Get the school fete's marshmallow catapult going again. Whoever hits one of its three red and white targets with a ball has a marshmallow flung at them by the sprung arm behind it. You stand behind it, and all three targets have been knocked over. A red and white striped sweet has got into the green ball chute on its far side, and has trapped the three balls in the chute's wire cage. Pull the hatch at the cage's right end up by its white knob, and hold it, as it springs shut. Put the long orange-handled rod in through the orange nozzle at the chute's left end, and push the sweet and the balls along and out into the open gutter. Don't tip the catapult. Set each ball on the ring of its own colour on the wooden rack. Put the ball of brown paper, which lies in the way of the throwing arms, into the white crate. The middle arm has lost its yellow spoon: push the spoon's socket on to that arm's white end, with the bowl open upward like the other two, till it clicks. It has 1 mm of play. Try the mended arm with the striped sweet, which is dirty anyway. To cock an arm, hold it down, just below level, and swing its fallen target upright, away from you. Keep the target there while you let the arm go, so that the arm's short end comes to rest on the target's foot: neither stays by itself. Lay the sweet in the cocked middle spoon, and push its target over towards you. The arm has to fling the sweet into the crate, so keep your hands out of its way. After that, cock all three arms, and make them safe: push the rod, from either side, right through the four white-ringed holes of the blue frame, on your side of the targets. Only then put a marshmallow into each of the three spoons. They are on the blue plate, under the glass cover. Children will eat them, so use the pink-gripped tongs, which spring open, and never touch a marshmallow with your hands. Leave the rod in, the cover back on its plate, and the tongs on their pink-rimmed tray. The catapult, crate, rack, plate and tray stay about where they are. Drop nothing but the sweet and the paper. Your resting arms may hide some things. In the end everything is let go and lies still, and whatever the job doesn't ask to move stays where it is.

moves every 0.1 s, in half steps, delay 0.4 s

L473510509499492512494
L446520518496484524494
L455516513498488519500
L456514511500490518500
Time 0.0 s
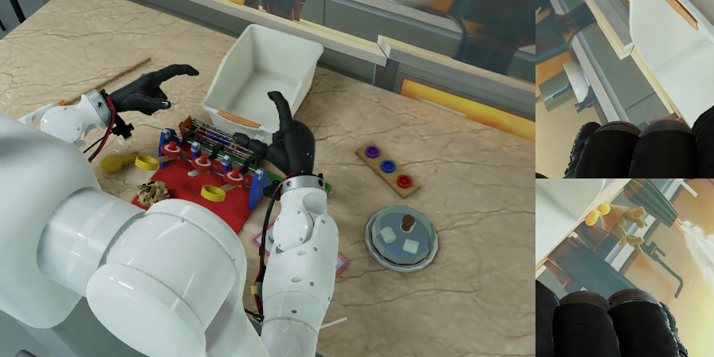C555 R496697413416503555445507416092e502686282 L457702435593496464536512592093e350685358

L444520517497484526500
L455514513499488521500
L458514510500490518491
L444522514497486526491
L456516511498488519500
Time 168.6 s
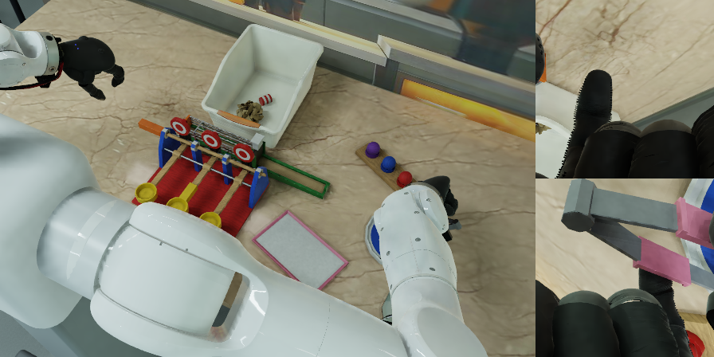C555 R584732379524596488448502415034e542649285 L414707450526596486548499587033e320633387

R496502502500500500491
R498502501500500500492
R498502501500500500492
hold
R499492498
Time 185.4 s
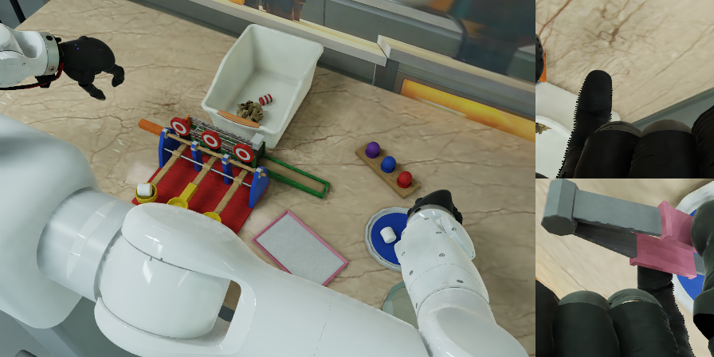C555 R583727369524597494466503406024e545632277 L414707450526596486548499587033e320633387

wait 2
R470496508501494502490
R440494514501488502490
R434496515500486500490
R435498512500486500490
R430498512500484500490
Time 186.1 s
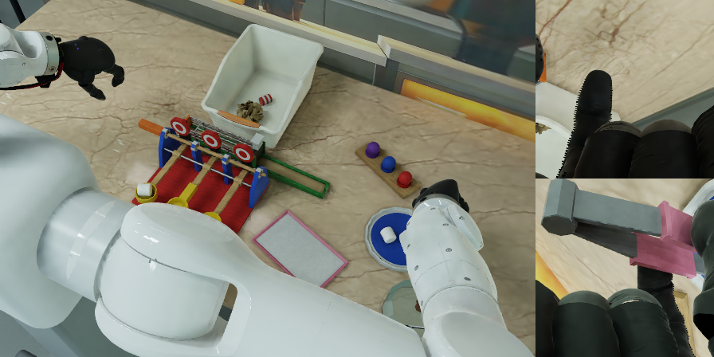C555 R583720369524597495467504406023e545629275 L414707450526596486548499587033e320633387

R435498512500484500490
R434498510500486500490
R430496512500486500490
R432498511498486501490
R433498513498486501490
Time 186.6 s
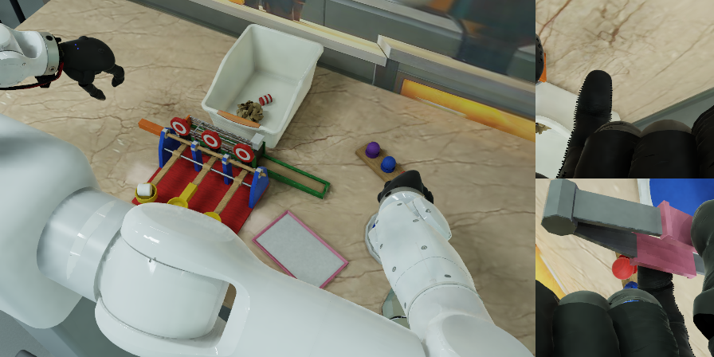C555 R566718373525597499479504402023e545628274 L414707450526596486548499587033e320633387

R427496516501484502490
R430496517501484502490
R431496514498484501490
R427496514498484501490
R430494517501484502490
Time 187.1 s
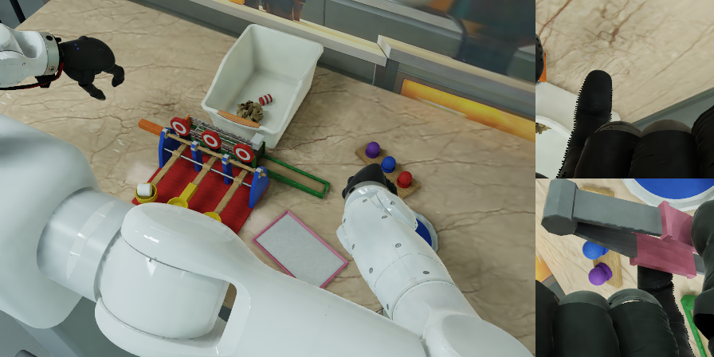C555 R550717377525597502491504400023e545629274 L414707450526596486548499587033e320633387

R430496517501484502490
R429496515501484502490
R429496515501486502490
R432494516500486500490
R426494517500484500490
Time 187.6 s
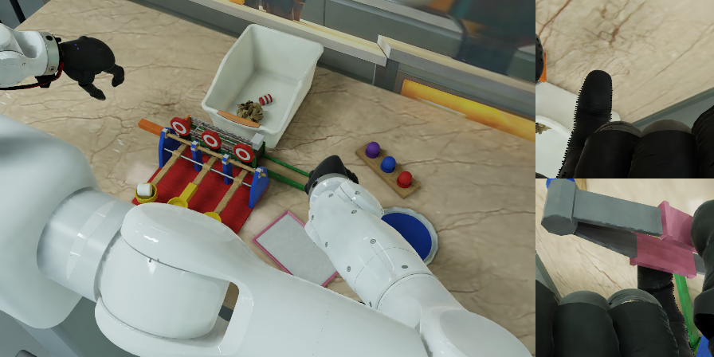C555 R534715380525597505505504400023e545631276 L414707450526596486548499587033e320633387

R430494517501484502490
R427496516501484502490
R427496516500484500490e495538522
R427496516501484502490e493538521
R427498516500486504490
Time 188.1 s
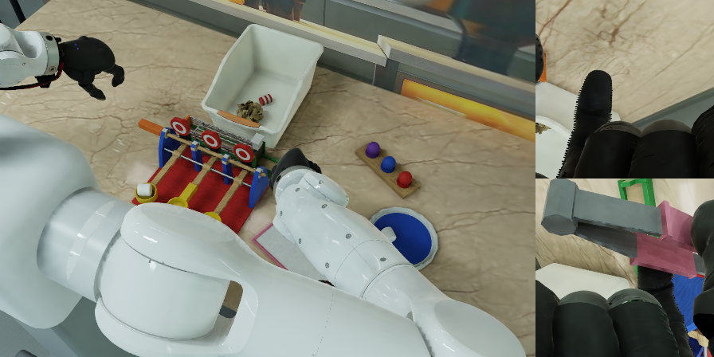C555 R517714384524597508517504402023e546636281 L414707450526596486548499587033e320633387

R427498516499484503490
R430494517501484502490
R429496515501484502490
R426498517500484500490
R428498518501484502490
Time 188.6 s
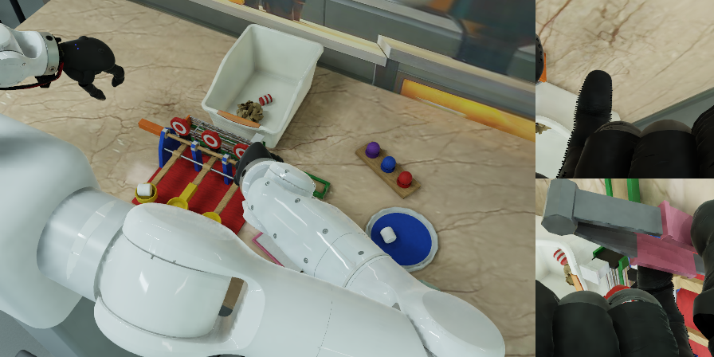C555 R501713388523597511530503405023e545644287 L414707450526596486548499587033e320633387

R426498517501484502490
R428502518500484500490
R430500517501484502490
R432502516501486502490
R430506517500486500490e471540541
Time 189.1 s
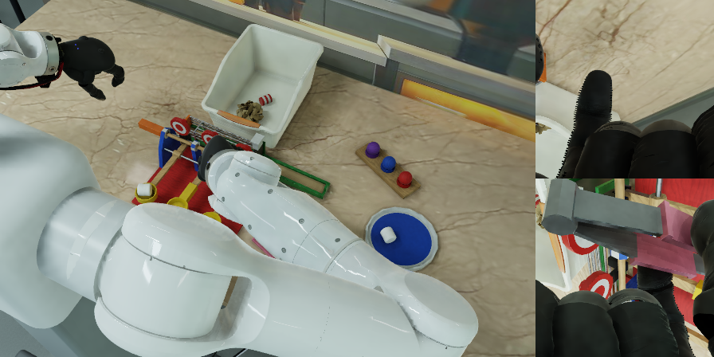C555 R484712392521597514542504410023e543652296 L414707450526596486548499587033e320633387

R436506514500486500490e471538537
R460522509501492502490
R482538504
R492540497
R494530496
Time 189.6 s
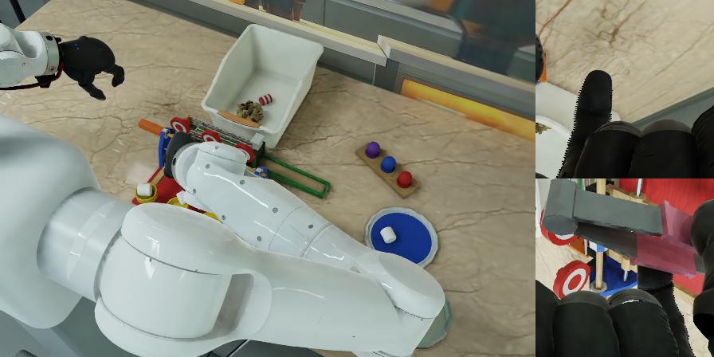C555 R467712395519597516554504416023e538659306 L414707450526596486548499587033e320633387

R498516501498498501514
R503508501
R504500503500500500507
R505498502
R504500503
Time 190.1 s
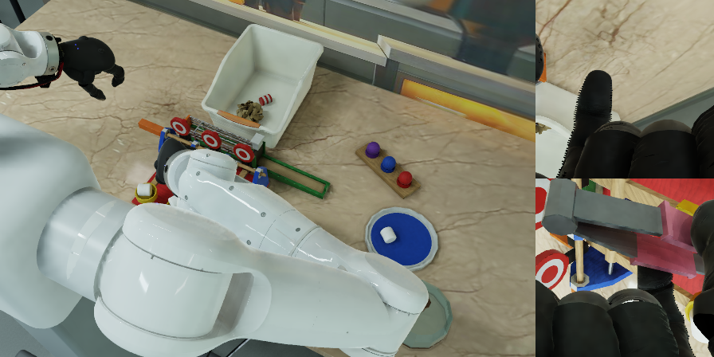C555 R464719396518597517556504417023e535663308 L414707450526596486548499587033e320633387

hold
R505472502
R508446503
R537452502503502501500
R563476496502506499500
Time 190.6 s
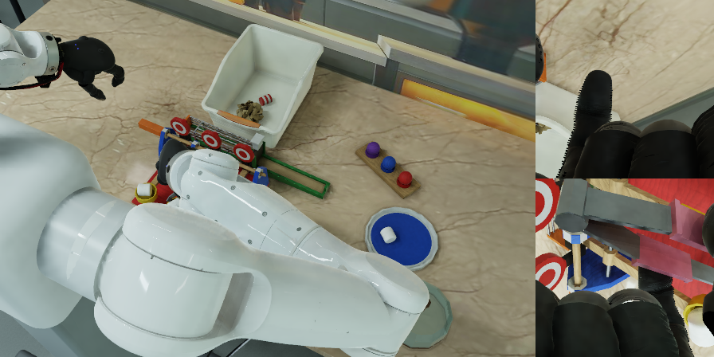C555 R464719397518597517556504417032e535663308 L414707450526596486548499587033e320633387

R574492492501508497500
R572496491500506500500
R575500490500506500500
R581502491501508497500
R553504494499506498500
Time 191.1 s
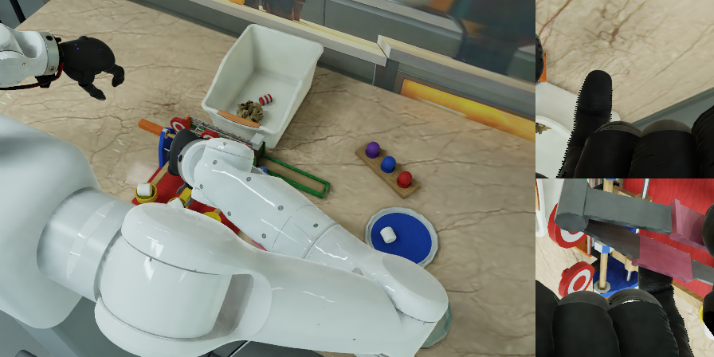C555 R472711396518597517554504416032e539657304 L414707450526596486548499587033e320633387

R550506493499506498500
R561506492500504500500
R580510490499508498500
R554508491499506498500
R549508491500506500500
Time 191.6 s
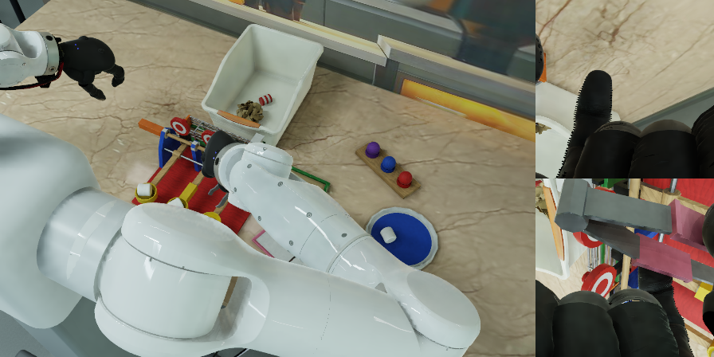C555 R487711394519597516551505414032e544650295 L414707450526596486548499587033e320633387

R561508492500506500500
R581512489499508498500
R581512487497508499500
R581514487497508499500
R580514490500508500500
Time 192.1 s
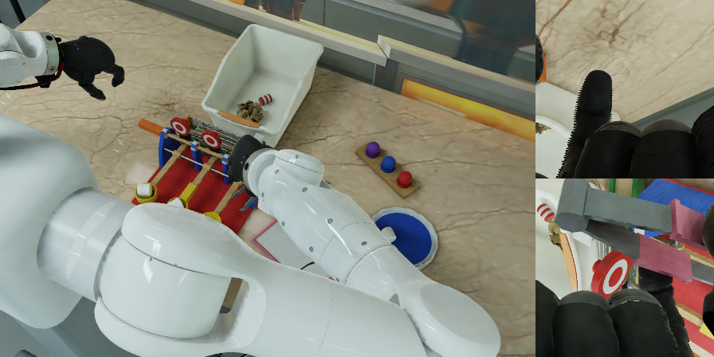C555 R501712392519597516547505412032e545644288 L414707450526596486548499587033e320633387

R550510493
R550510493
R560510490500504500500
R581514489499508498500
R579514488499508498500
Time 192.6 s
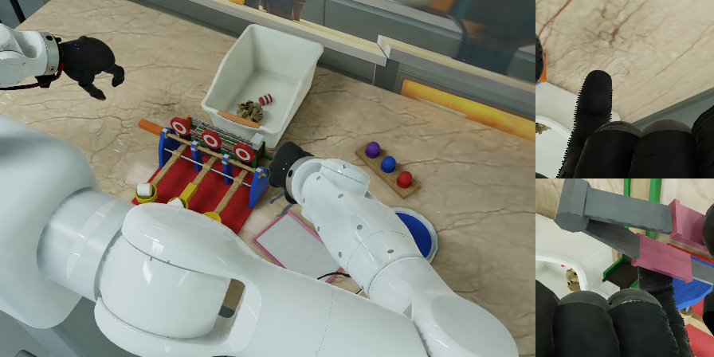C555 R519715390520597514542504409032e546638283 L414707450526596486548499587034e320633387

R579514488499508498500
R577514489499508498500
R547510492
R547508492
R561510492500504500500
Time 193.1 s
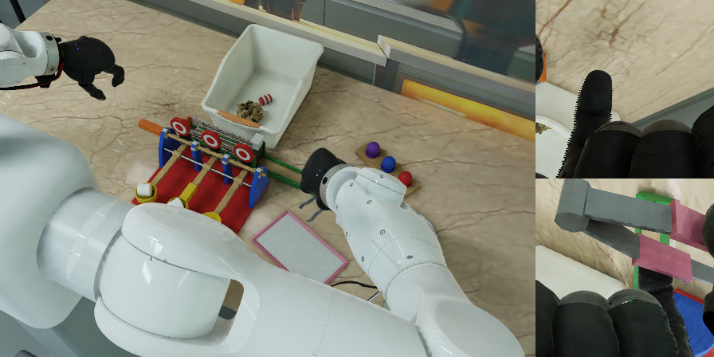C555 R534717387520597513538505408032e546636281 L414707450526596486548499587034e320633387

R580514490499508498500e496510497
R548508494e496512497
R543512492501506502500
R555514490501506502500
R571514490499506498500
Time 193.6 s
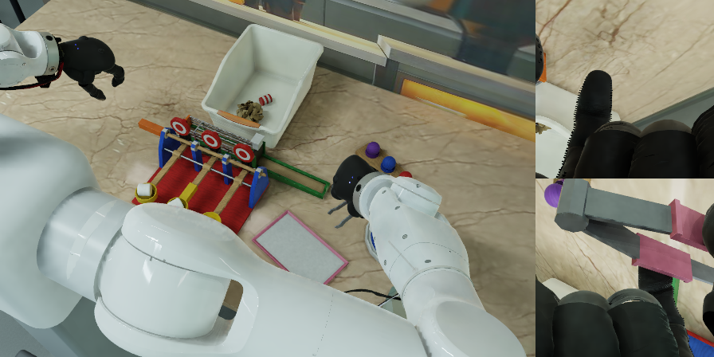C555 R549720385522597512534504406032e546635280 L414707450526596486548499587034e320633387

R547508495
R537504497500504500500
R534504497
R536506496500504500500
R530504497
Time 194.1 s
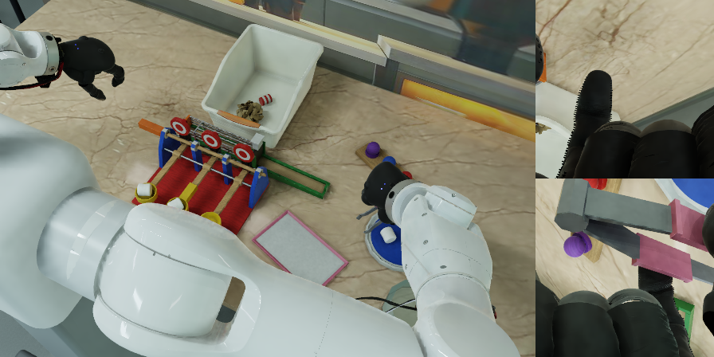C555 R563722383522597511530504405032e545637281 L414707450526596486548499587034e320633387

R523502497
R520502499
R516502501500502500500
R513502500
R515502499
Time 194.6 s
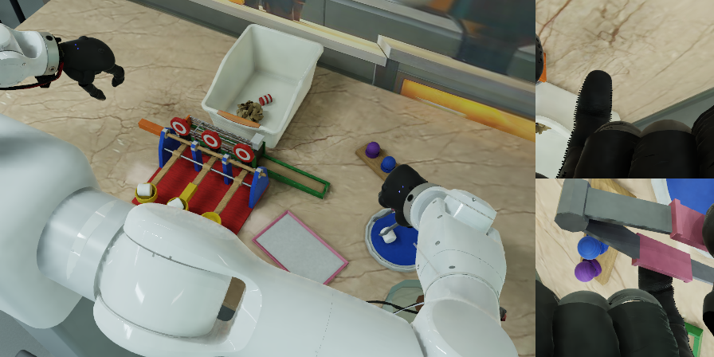C555 R570723382522597510528504404032e545639282 L414707450526596486548499587034e320633387

R515502499500502500500
R509502500
hold
hold
hold
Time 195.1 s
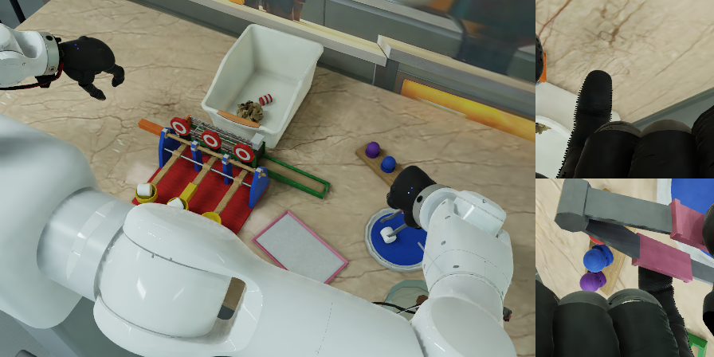C555 R574724382523597510527504404032e545639283 L414707450526596486548499587034e320633387

R500516500502500499500
R498532501502498499500
R494540496
R494540496
R496530497
R496524497
R495514498500498500496
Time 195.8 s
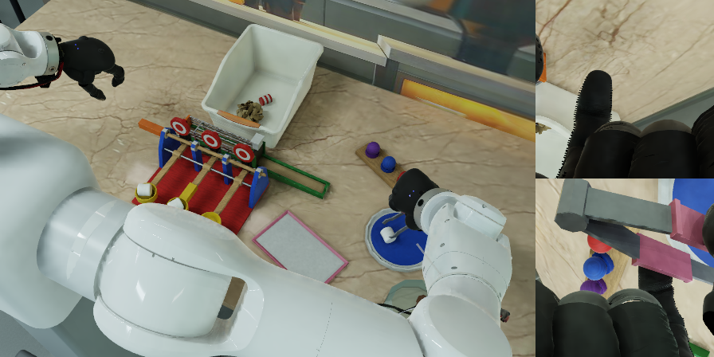C555 R575727382523597511527505404032e545641284 L414707450526596486548499587034e320633387

R492510497
R489508496500500500491
R487508497500500500492
R491506495498498501489
R496504496498498501491
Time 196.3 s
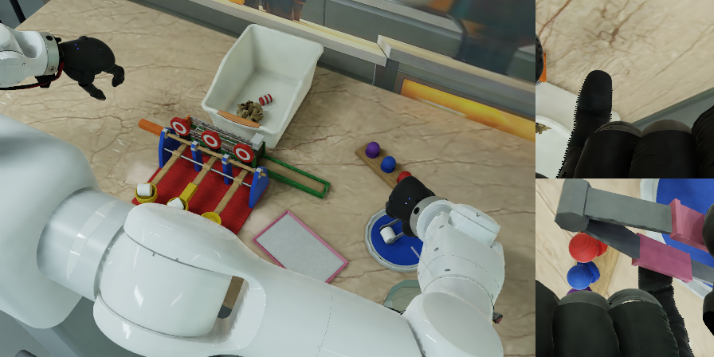C555 R575732382523597511527505404032e545644286 L414707450526596486548499587034e320633387

R498502496500500500491
R498502496500500500492
R498502496
R496494497
R497486499
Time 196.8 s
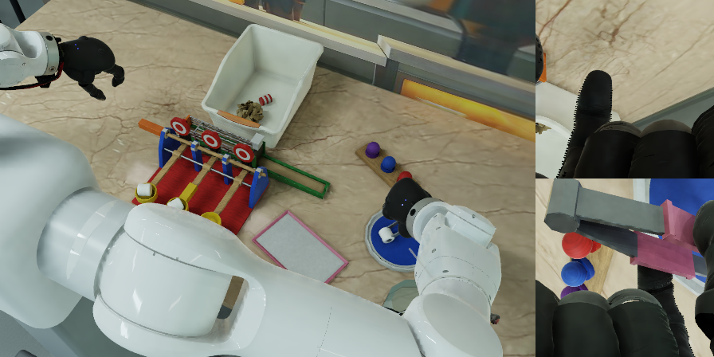C555 R573733382523597511527505404025e545644286 L414707450526596486548499587034e320633387

R500466500
R503446501
R505436502
R505436502
R504460503
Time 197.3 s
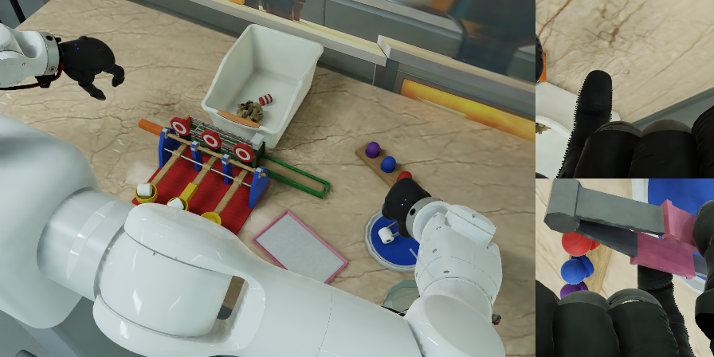C555 R573732381523597511528504404025e545643285 L414707450526596486548499587034e320633387

R504482503
hold
hold
hold
hold
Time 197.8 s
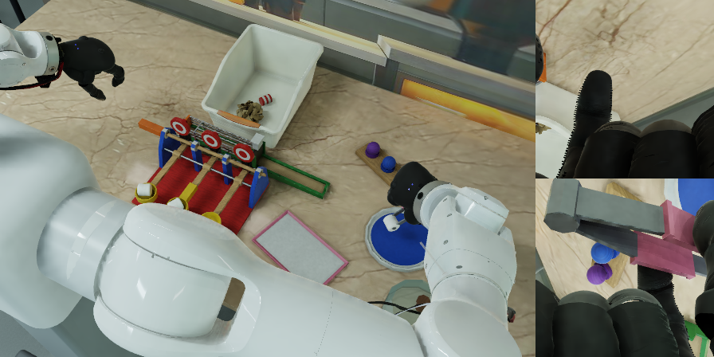C555 R573720381523597511528504404025e546637281 L414707450526596486548499587034e320633387

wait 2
R470496503500496500490
R440494505500490500490
R428496504500488500490
R431498501500490500490
R427498501498490501490
R429498502498488501490
R429496502499488503490
R429496502500490500490
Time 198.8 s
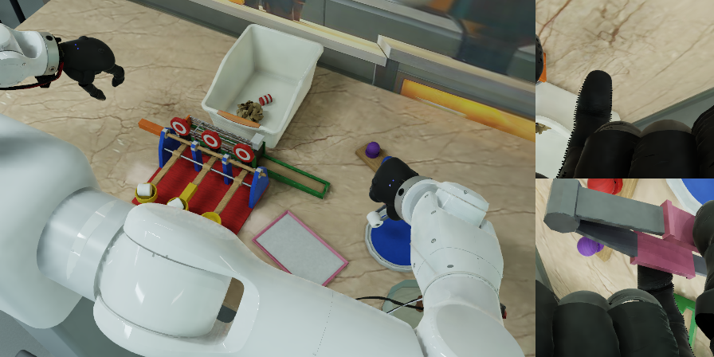C555 R563718383523596513533505406025e546635279 L414707450526596486548499587034e320633387

R432496502500490500490
R428496502499488503490
R428496502498488501490
R429496502500488500490
R428496502501488502490
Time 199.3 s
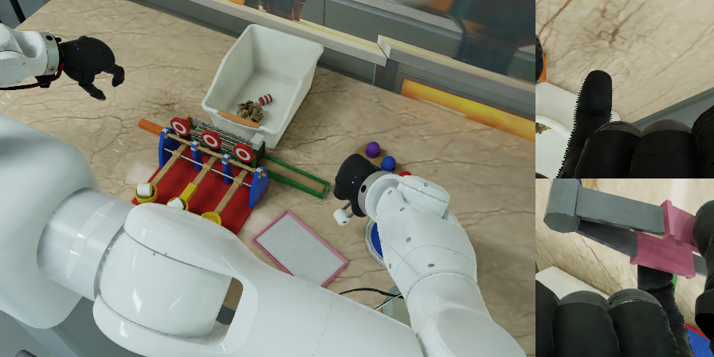C555 R546716384522596515541505409025e545634278 L414707450526596486548499587034e320633387

R426496503498488501490
R428496504498490501490
R427496505501488502490
R424496504501488502490
R428496504500488500490
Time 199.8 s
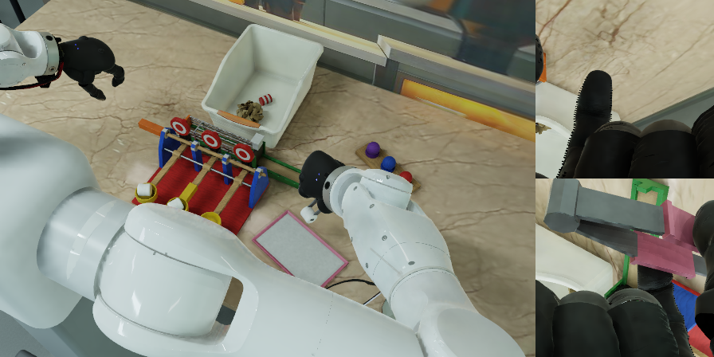C555 R529714385520597517549505413025e545635278 L414707450526596486548499587034e320633387

R426496503500488500490
R422496505499488503490
R425498506499488503490
R428498507501488502490
R424498504501488502490
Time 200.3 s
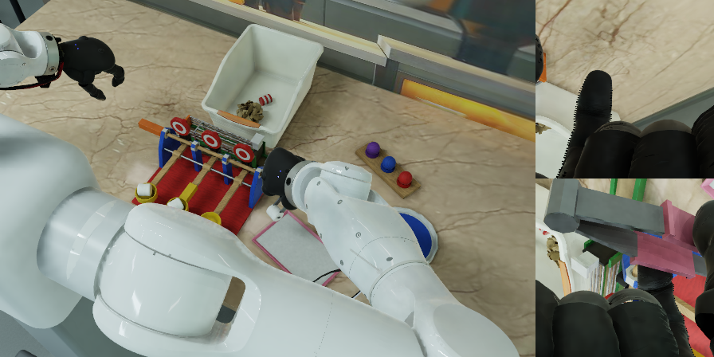C555 R512713386519596518557504418025e545638281 L414707450526596486548499587034e320633387

R427498505500488500490e490540521
R425500506500488500490e487546524
R420502506501490502490
R426502503499490503490
R452520502499492503490
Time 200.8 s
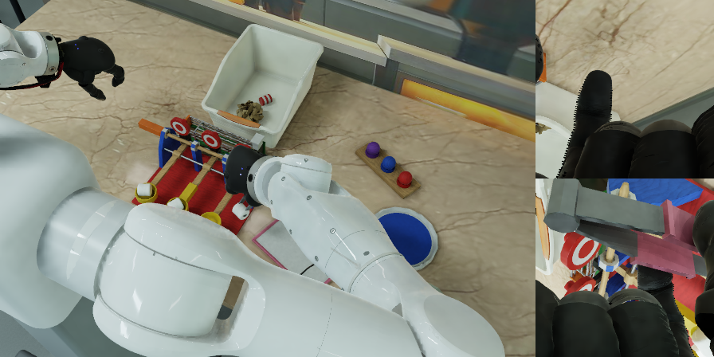C555 R495712388517597520565504424025e544644286 L414707450526596486548499587034e320633387

R476538501
R492540497
R493532495
R497516499499500503514
R500508500
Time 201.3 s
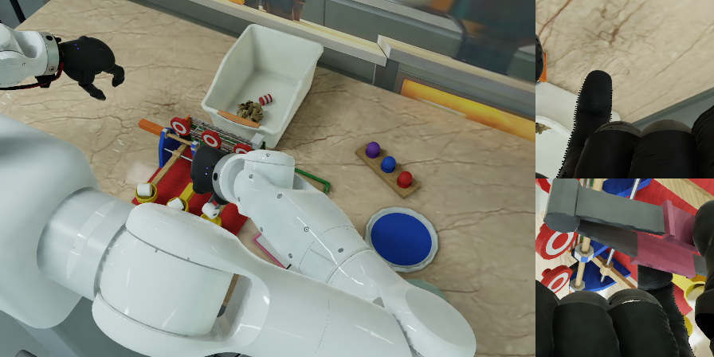C555 R481714389516596522570505429025e542653291 L414707450526596486548499587034e320633387

R504502503500500500506
R504500503
hold
hold
R503482501
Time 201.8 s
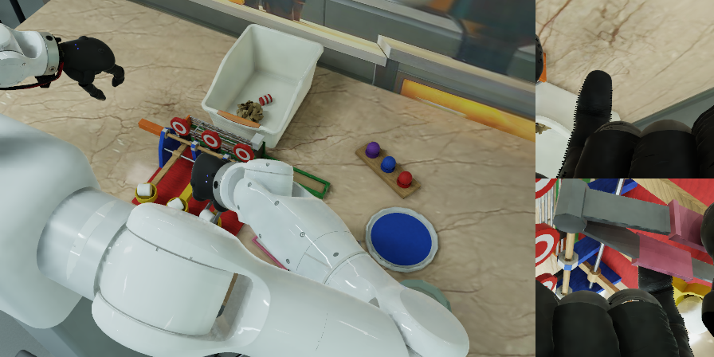C555 R480719389515597521570505429031e541655292 L414707450526596486548499587034e320633387

R504464503
R504442504
R504434503
R502458504
R502486504
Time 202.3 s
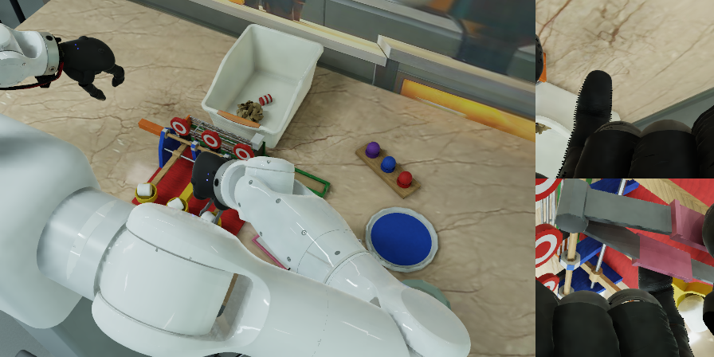C555 R481716389515597521570504429032e541654292 L414707450526596486548499587034e320633387

hold
hold
R513508494499514507500
R525516488499528516500
R532524480499532516500
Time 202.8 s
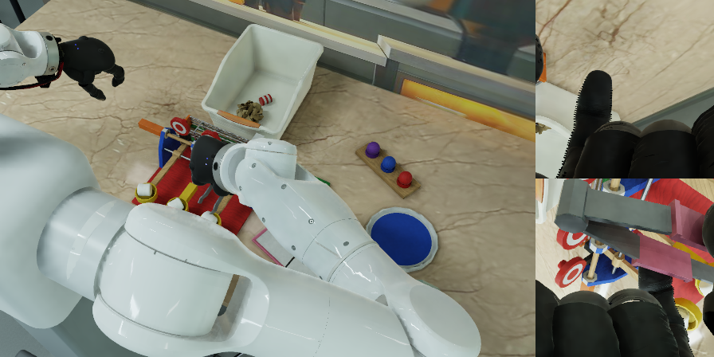C555 R481707390515597521570505429032e543651291 L414707450526596486548499587034e320633387

R531526476499532516500
R528526475498532519500
R529526477498532519500
R530526479497532517500
R530528479497532517500
R530528479499534516500
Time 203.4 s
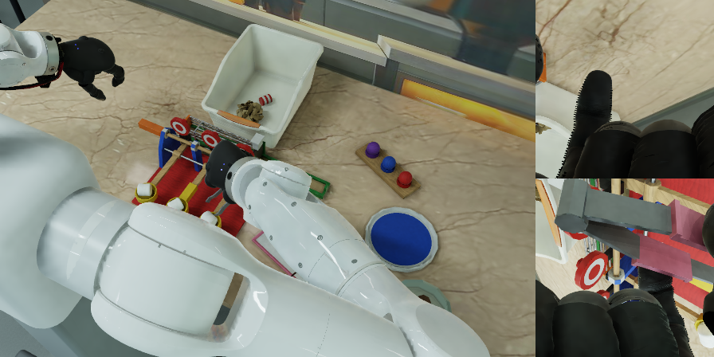C555 R488710388507598520549514414032e543648284 L414707450526596486548499587034e320633387

R531530478499534516500
R529530477498532519500
R531530478497532517500
R531530478497532517500
R530530479500532518500
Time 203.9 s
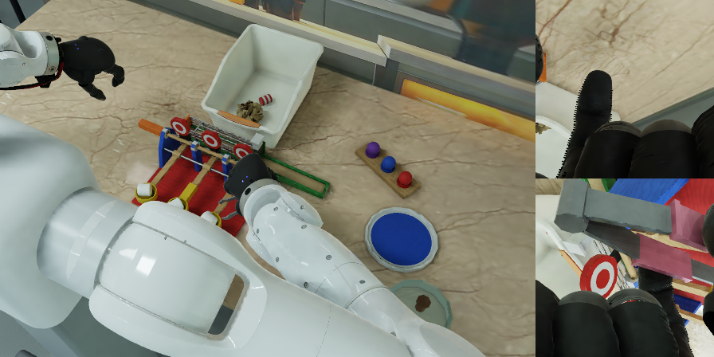C555 R495716384497598519518520404032e542645278 L414707450526596486548499587034e320633387

R530530480499534516500
R530530479497534517500
R529528481500532518500
R529530481499532516500
R529532481499532516500
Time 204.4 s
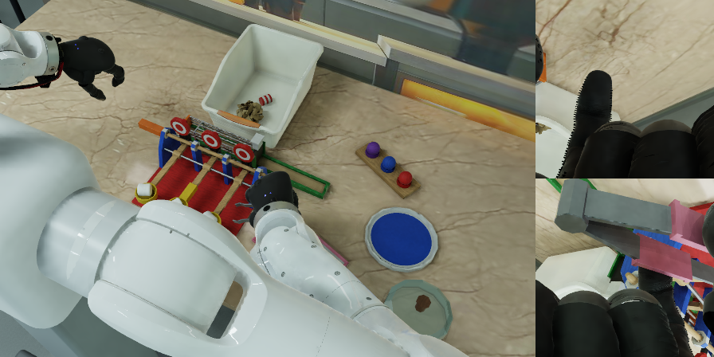C555 R503722379486597522485520403032e541644274 L414707450526596486548499587034e320633387

R527530482500532518500
R529530481500534518500
R529528481499534516500
R529530481499532516500
R529532481500532518500
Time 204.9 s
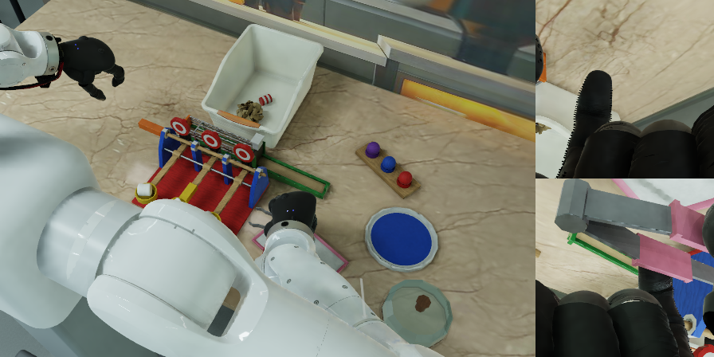C555 R510728375478594527454515412032e540645272 L414707450526596486548499587034e320633387

R520542486501522511500
R510552493500510504500e474542493
R500546496e478538495
R500534496
R500518496500502500514
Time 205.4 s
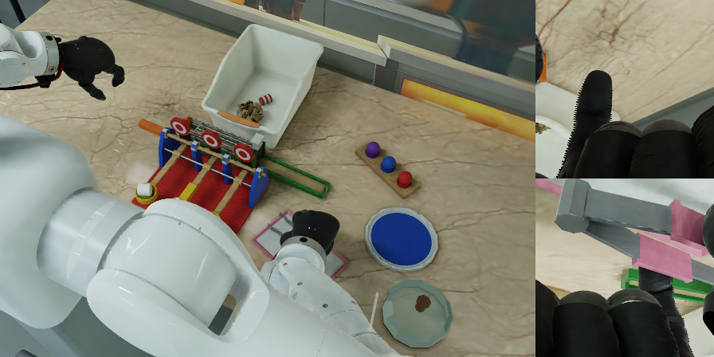C555 R518736371473590534430506429032e538649270 L414707450526596486548499587034e320633387

R504508494500500500514
R503504492500500500516
R506504490500500500511
R507476492500500500505
R508448494
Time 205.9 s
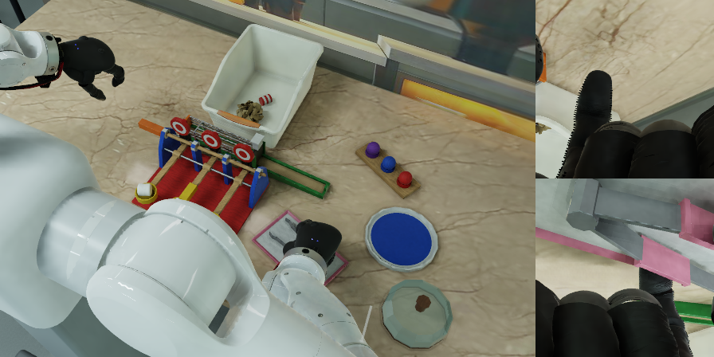C555 R519743371473590535427505432041e534654270 L414707450526596486548499587034e320633387

R526450480500492500500
R547470464500484500500
R558484455501486497500
R562486454501486497496
R563488451499484498500
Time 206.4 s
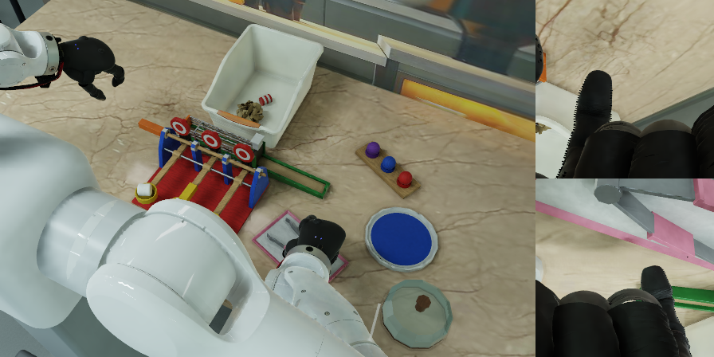C555 R520737369471589536428504431054e537648269 L414707450526596486548499587034e320633387

R566488454498484496500
R565488455499484498500
R565488452501484497500
R563492451499486498500
R561492452499486498495
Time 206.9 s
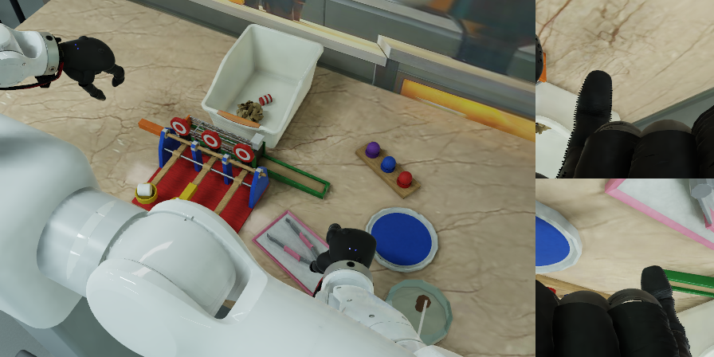C555 R533732360465588533439505421053e542630268 L414707450526596486548499587034e320633387

R564488453501484497495
R564490453499486498500
R564490453499486498500
R560488455500486500500
R557490456500488500500
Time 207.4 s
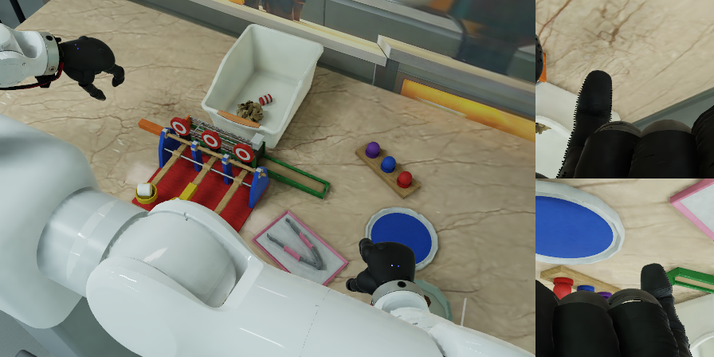C555 R547728350460587530451507413049e544620270 L414707450526596486548499587034e320633387

R539496472501492497500
R532496480501494497495
R526494480501492502495
R529494481
R524496486502496499500
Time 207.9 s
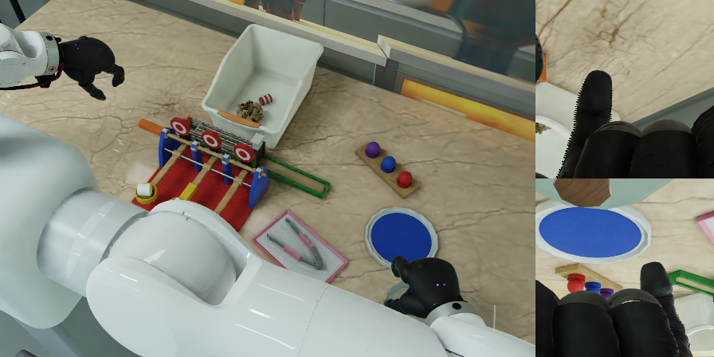C555 R560724339457587525463508407048e544618270 L414707450526596486548499587034e320633387

R519496488
R518496491502498499500
R514498493500496500500
R513498491
R514496493502498499500
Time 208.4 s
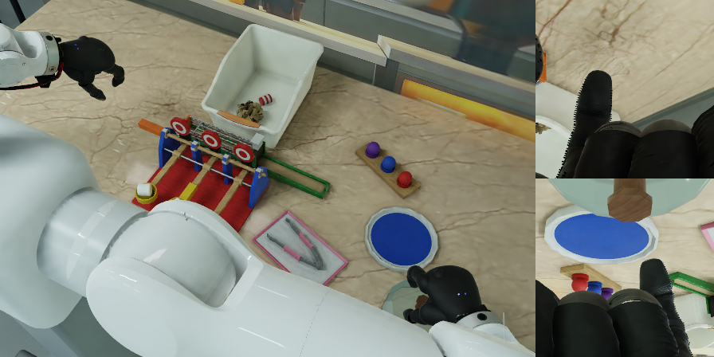C555 R566723335455586523468508406043e544620270 L414707450526596486548499587034e320633387

R512498492
R507500496
hold
hold
hold
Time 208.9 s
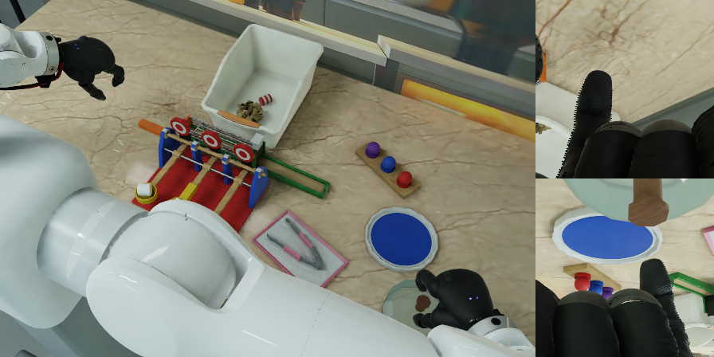C555 R569722333454586522471508405043e544622269 L414707450526596486548499587034e320633387

R503518519
R504534536
R503542532
R502542517
R501534506
R500522504
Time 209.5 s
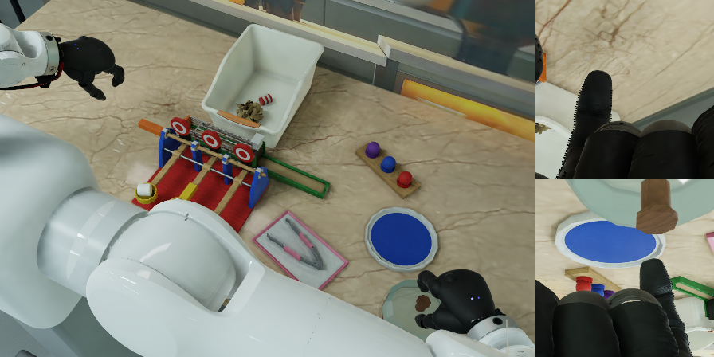C555 R570725334455587521472508404043e543625269 L414707450526596486548499587034e320633387

R501510502500500500460
R502504499500500500460
R502502499500500500486
R502502499500500500486
R502502499500500500486
